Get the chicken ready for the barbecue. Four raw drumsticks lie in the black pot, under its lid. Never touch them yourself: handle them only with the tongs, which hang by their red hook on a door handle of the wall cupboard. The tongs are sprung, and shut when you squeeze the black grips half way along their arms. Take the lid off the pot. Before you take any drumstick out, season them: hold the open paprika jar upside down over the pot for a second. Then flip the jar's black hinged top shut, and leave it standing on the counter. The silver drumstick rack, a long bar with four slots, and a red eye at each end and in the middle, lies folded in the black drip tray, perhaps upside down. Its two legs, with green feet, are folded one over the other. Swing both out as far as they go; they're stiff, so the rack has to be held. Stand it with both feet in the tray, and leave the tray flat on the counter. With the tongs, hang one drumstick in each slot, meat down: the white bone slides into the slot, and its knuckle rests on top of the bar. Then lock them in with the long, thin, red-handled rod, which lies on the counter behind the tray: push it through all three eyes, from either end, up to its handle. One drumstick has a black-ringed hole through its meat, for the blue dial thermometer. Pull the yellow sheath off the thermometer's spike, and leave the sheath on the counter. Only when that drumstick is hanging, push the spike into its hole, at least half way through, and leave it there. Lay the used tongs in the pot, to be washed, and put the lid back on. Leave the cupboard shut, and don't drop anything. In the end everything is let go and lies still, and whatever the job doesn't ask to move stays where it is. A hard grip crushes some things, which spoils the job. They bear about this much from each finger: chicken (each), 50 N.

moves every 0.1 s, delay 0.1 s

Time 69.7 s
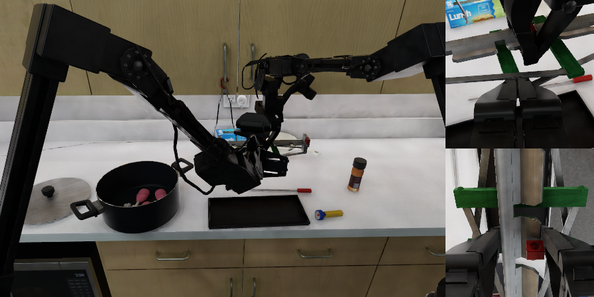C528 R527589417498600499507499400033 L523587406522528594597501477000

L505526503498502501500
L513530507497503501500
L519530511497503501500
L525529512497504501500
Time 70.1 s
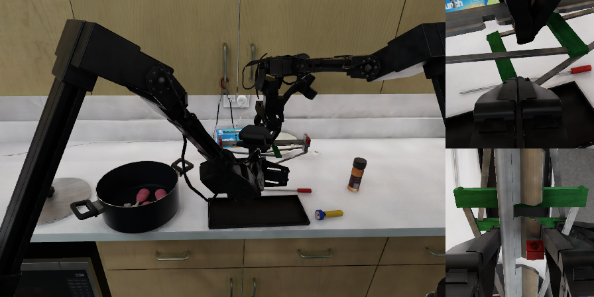C528 R528589417499600499506499400033 L526597409524530592597501475000

L529527512496504501500
L520518507497503501500
L520518503497503501500
L525522501497504501500
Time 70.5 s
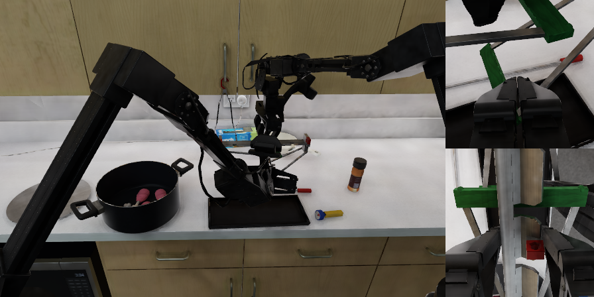C528 R528589417499600499506499400033 L534606413527534590596501471000

L519517499498503501500
L524516496498504502500
L532518495497505502500
L529513492497505501500
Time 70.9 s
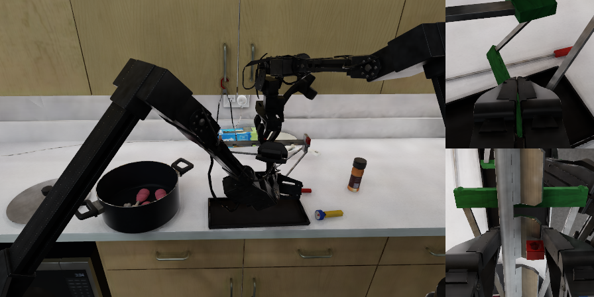C528 R528589417499600499506499400033 L538612415528536589595501470000

L532509492497505501500
L536507492497505501500
L531504492498504500500
L531500491498504500500
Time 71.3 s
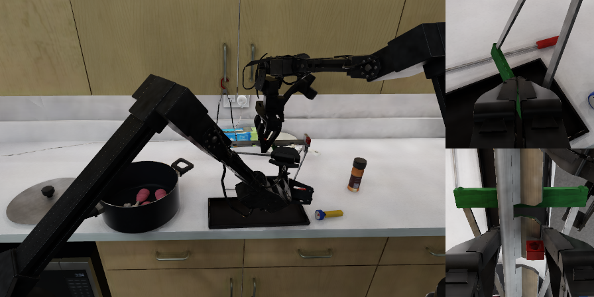C528 R528589417499600499506499400033 L547618416530541586594502466000

L530498491498504500500
L530497491498505500500
L524495491499504499500
L522494490499503499500
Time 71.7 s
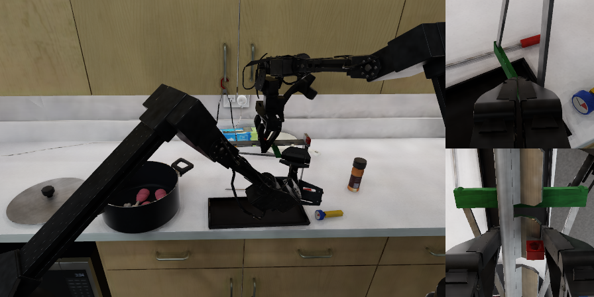C528 R528589417499600499506499400033 L553620416532543584593502464000

L521493491500503499500
L523492490500504500500
L522492490500504500500
L522492489500504499500
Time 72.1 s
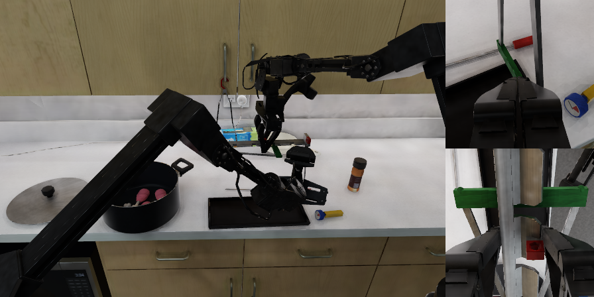C528 R528589417499600499506499400033 L556620416532544584593502463000

L522491489500504499500
L522492489500504500500
L519492489500504499500
L516492489500503499500
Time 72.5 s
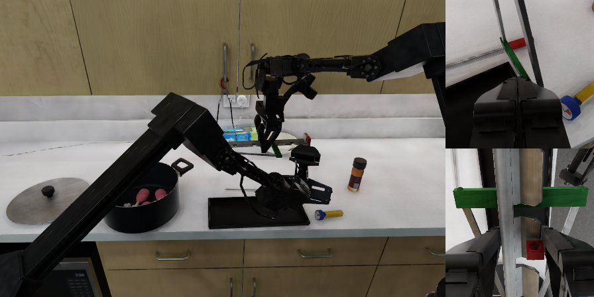C528 R528589417499600499506499400033 L559620416533545583593502462000

L515491489500503499500
L515491489501504499500
L515491488501504499500
L515491489501504499500
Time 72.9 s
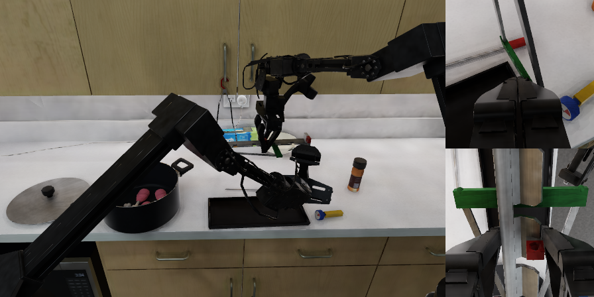C528 R528589417499600499506499400033 L559620416533546583593502462000

L513492489500503499500
L512492490
L509492494
L506491498
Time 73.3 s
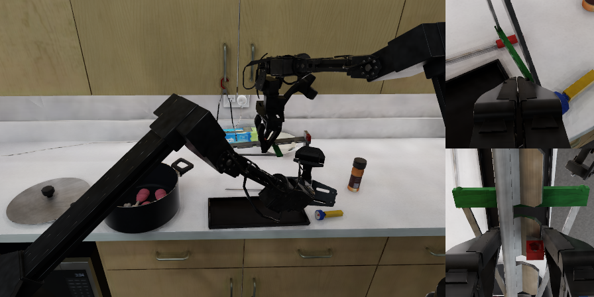C528 R528589417499600499506499400033 L562620414535546582592501460000

L502492501
L501494501
L500493502
L500494502
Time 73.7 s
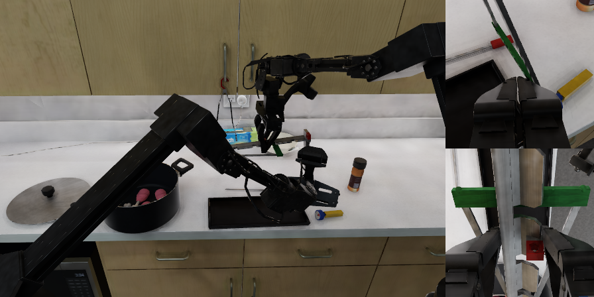C528 R528589417499600499506499400033 L563619413536546581591501459000

L499497502
L498499502
L498499502
L497500503
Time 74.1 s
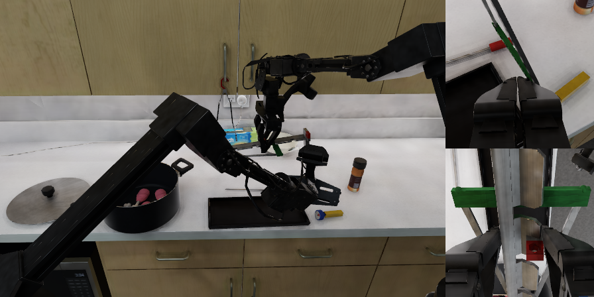C528 R528589417499600499506499400033 L564618413536545581591501459000

L498501502
L498501502
L498501502
L498501502
L498501502
L498501502
L498501502
L486501495502498500500
L475502488503497499500
L469502478503497500500
R504500501 L467503472503498501500
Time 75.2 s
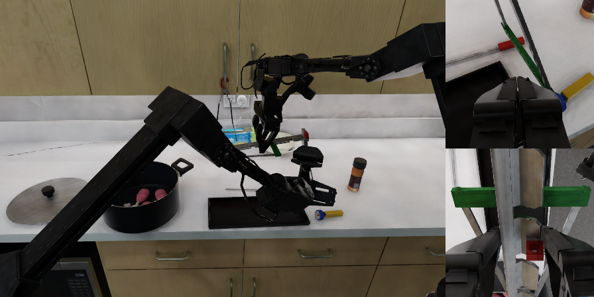C528 R527589416498600499507499400033 L559617411535542584592500462000

R505500502 L475503475
R504500502 L475495477503497501500
R505501502 L471487478503495500500
R504501501 L473475482504494500500
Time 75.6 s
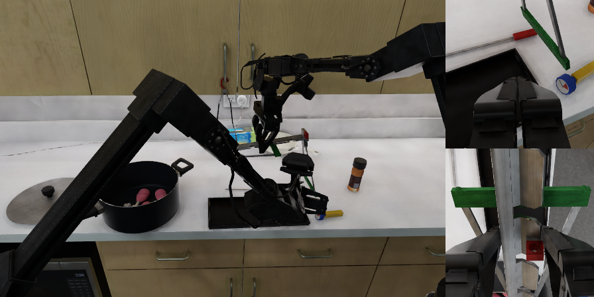C528 R527589416498600499507499400033 L550614403532539586594500465000

R504500501 L475467489505493500500
R502501501 L477463494505492500500
L476463496505491500500
L476464496505491500500
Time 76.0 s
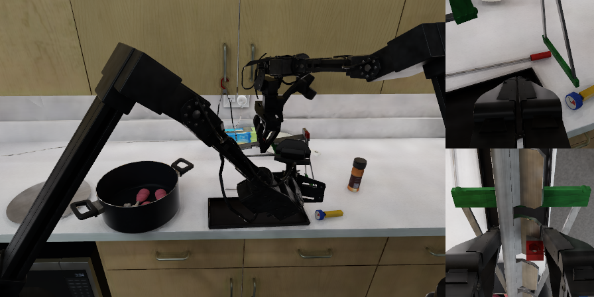C528 R527589417498600499507499400033 L544599400526531592596500473000

L478464495505492501500
L477465496505492501500
L478465495505492501500
L484482496502494501500
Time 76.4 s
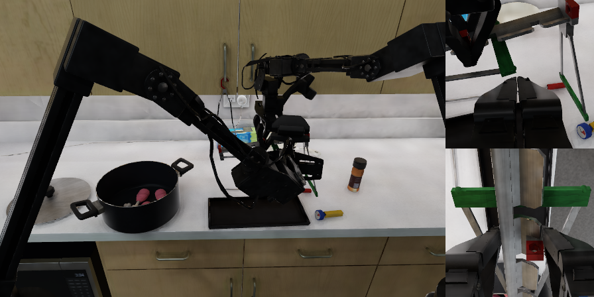C528 R527589417498600499507499400033 L537582399517523596598500483000

L491499497500497502500
L494511498498499503500
L496512498498500503500
L496512498499500503500
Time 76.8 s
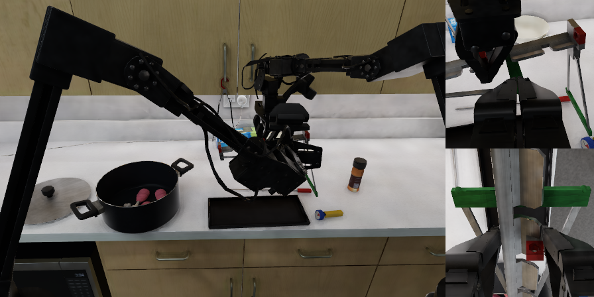C528 R527589417498600499507499400033 L535576399514520597599498486000

L496513498499500503500
L497511499499500503500
L499509499
L499508500
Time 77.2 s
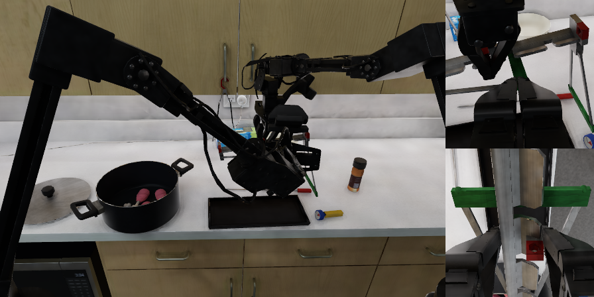C528 R527589417498600499507499400033 L534577398514521597599500486000

L499506500
L500503500
hold
hold
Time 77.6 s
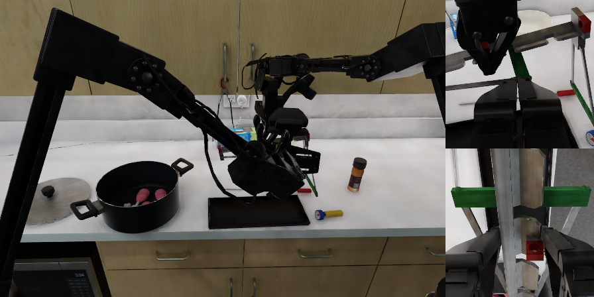C528 R527589417498600499507499400033 L534579398513522597599501486000

hold
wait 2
L502502508
L504506515
L506506521
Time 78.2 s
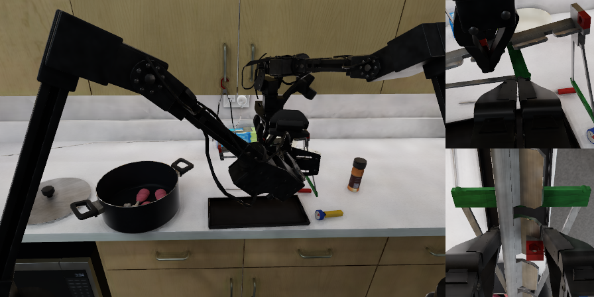C528 R527589417498600499507499400033 L535580399514522597599502486000

L505506524
L504504522
L504502519
L504504513
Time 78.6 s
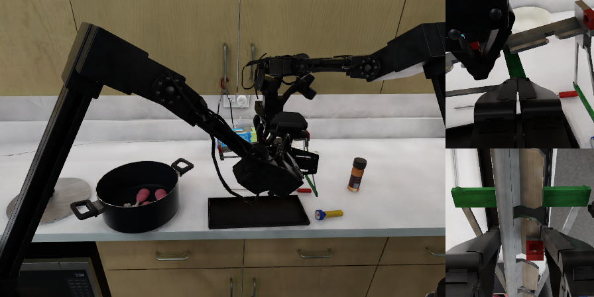C528 R527589417498600499507499400033 L536584405513523596599502486000

L503508508500498499500
L502516506499496499500
L500522505498494499500
L494527506498492499500
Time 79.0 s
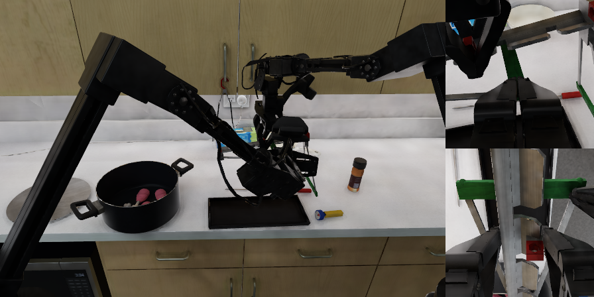C528 R527589417498600499507499400033 L537588408511523597599503488000

L489529508497491498500
L481530511497490498500
L477530512497489498500
L473530513497488498500
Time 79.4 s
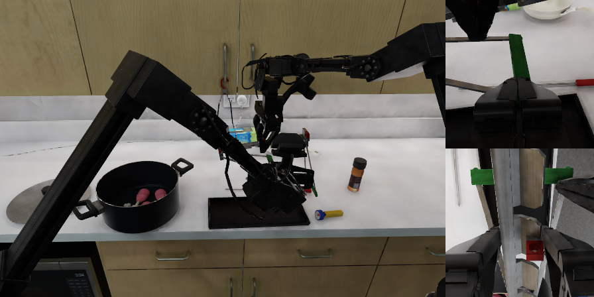C528 R527589417498600499506499400033 L535598409504526597600503495000

L472531511496487498500
L471531509496486499500
L469531507496485498500
L466529506496485498500
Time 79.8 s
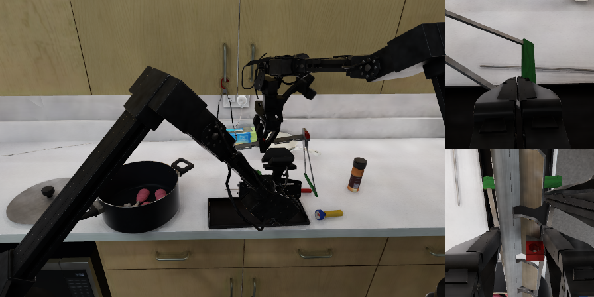C528 R527589417498600499506499400033 L527609410492530595600503508000

L463526506496485498500
L462520506497486498500
L462516505497487498500
L471511505498490498500
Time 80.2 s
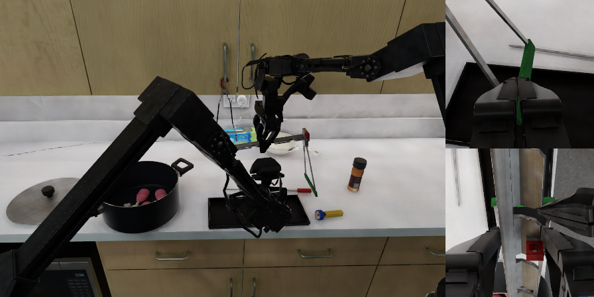C528 R527589417498600499506499400033 L516619411477535591597502524000

L471508504498491499500
L471507503498491499500
L471505503498492499500
L478502504499494499500
